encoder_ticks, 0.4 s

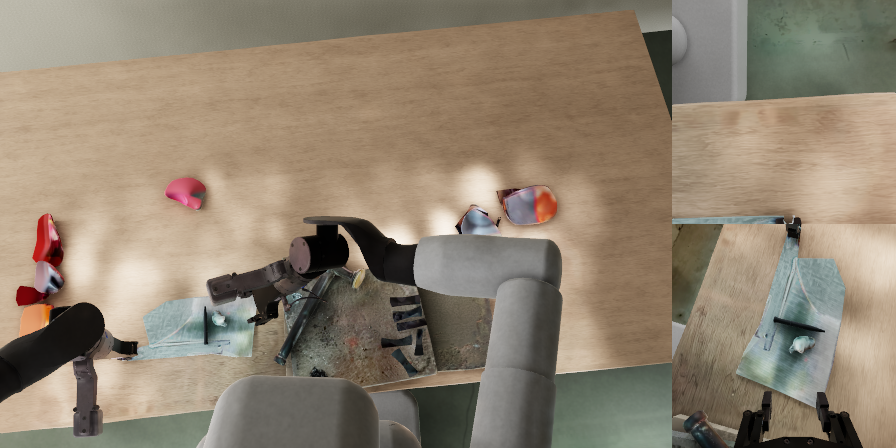R joints 79 17 -108 -89 50 25 31, 321 126 93, -14 55 -82, 95 29 4, 43. L joints -91 84 132 -109 58 -39 -35, 249 389 13, 0 0 -100, -6 100 0, 9. Camera 55 -48 1239, 35 1 -94, -3 -100 -2
2947,2245,817,1031,2615,2335,2396,43,1017,3002,3555,806,2711,1600,1651,9

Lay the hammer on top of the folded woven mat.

2984,2252,792,1182,2492,2054,2665,44,1017,3001,3555,807,2711,1600,1652,0
